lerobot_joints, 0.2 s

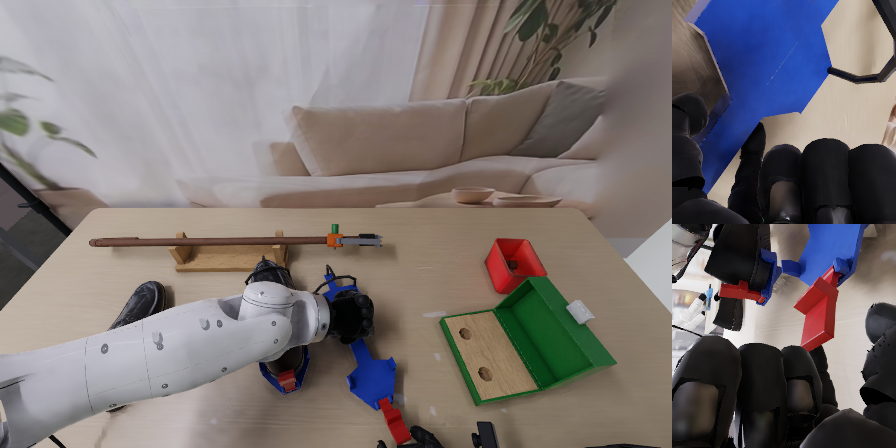R joints -90 -18 28 -114 -163 17 -24, 231 -106 58, 70 27 -66, 36 -93 -1, 39, tips -19 -125 203, 1 -176 207, -4 -124 119, -5 -129 104, 21 -117 96. L joints 43 -61 -5 -84 95 -17 -1, 432 -33 32, 16 7 -98, 36 -93 -1, 39, tips -24 134 205, -1 176 196, -4 128 108, 4 136 94, 15 128 80. Camera 161 -10 622, 70 1 -72, 0 -100 -1
{"right_j1.pos": -90.0, "right_j2.pos": -18.2, "right_j3.pos": 28.1, "right_j4.pos": -113.9, "right_j5.pos": -162.7, "right_j6.pos": 16.9, "right_j7.pos": -24.1, "right_grip.pos": 45, "right_thumb_x.pos": -19.3, "right_thumb_y.pos": -125.2, "right_thumb_z.pos": 203.2, "right_index_x.pos": 1.2, "right_index_y.pos": -176.1, "right_index_z.pos": 207.4, "right_middle_x.pos": -3.9, "right_middle_y.pos": -123.5, "right_middle_z.pos": 119.5, "right_ring_x.pos": -4.8, "right_ring_y.pos": -129.0, "right_ring_z.pos": 103.9, "right_little_x.pos": 20.6, "right_little_y.pos": -117.4, "right_little_z.pos": 96.4, "left_j1.pos": 43.0, "left_j2.pos": -61.4, "left_j3.pos": -4.5, "left_j4.pos": -84.1, "left_j5.pos": 95.0, "left_j6.pos": -17.0, "left_j7.pos": -0.9, "left_grip.pos": 42, "left_thumb_x.pos": -23.6, "left_thumb_y.pos": 133.9, "left_thumb_z.pos": 204.6, "left_index_x.pos": -0.5, "left_index_y.pos": 175.6, "left_index_z.pos": 196.4, "left_middle_x.pos": -3.9, "left_middle_y.pos": 127.5, "left_middle_z.pos": 107.7, "left_ring_x.pos": 4.4, "left_ring_y.pos": 136.1, "left_ring_z.pos": 94.1, "left_little_x.pos": 14.7, "left_little_y.pos": 128.0, "left_little_z.pos": 79.9}

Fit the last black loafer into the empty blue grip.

{"right_j1.pos": -90.0, "right_j2.pos": -18.1, "right_j3.pos": 28.1, "right_j4.pos": -114.0, "right_j5.pos": -162.7, "right_j6.pos": 17.2, "right_j7.pos": -24.0, "right_grip.pos": 48, "right_thumb_x.pos": -19.3, "right_thumb_y.pos": -125.2, "right_thumb_z.pos": 203.2, "right_index_x.pos": 1.3, "right_index_y.pos": -176.1, "right_index_z.pos": 207.4, "right_middle_x.pos": -3.8, "right_middle_y.pos": -123.5, "right_middle_z.pos": 119.6, "right_ring_x.pos": -4.7, "right_ring_y.pos": -128.9, "right_ring_z.pos": 104.0, "right_little_x.pos": 20.6, "right_little_y.pos": -117.4, "right_little_z.pos": 96.4, "left_j1.pos": 43.0, "left_j2.pos": -61.3, "left_j3.pos": -4.5, "left_j4.pos": -84.2, "left_j5.pos": 94.9, "left_j6.pos": -17.1, "left_j7.pos": -0.6, "left_grip.pos": 45, "left_thumb_x.pos": -23.4, "left_thumb_y.pos": 134.1, "left_thumb_z.pos": 204.5, "left_index_x.pos": -0.3, "left_index_y.pos": 175.3, "left_index_z.pos": 196.3, "left_middle_x.pos": -3.9, "left_middle_y.pos": 127.5, "left_middle_z.pos": 107.7, "left_ring_x.pos": 4.4, "left_ring_y.pos": 136.1, "left_ring_z.pos": 94.1, "left_little_x.pos": 14.8, "left_little_y.pos": 128.0, "left_little_z.pos": 80.1}
